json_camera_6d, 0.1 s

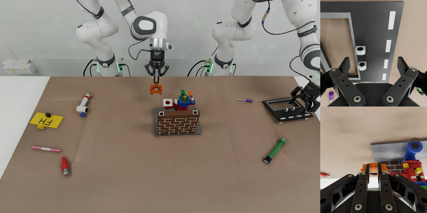R -21 -138 1031, -5 98 19, 100 6 -4, 18. L 728 16 1022, -22 75 63, 17 66 -73, 87. Camera 876, 1 -60 -80
{"right": {"position": [-0.021, -0.138, 1.031], "rotation": [0.054, -0.192, 0.980, 0.997, 0.056, -0.044], "gripper": 0.018}, "left": {"position": [0.728, 0.016, 1.022], "rotation": [0.959, 0.053, 0.277, 0.174, 0.663, -0.728], "gripper": 0.087}}

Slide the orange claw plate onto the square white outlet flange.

{"right": {"position": [0.025, -0.150, 1.020], "rotation": [-0.022, -0.160, 0.987, 1.000, -0.006, 0.021], "gripper": 0.000}, "left": {"position": [0.728, 0.016, 1.022], "rotation": [0.959, 0.053, 0.277, 0.174, 0.663, -0.728], "gripper": 0.087}}
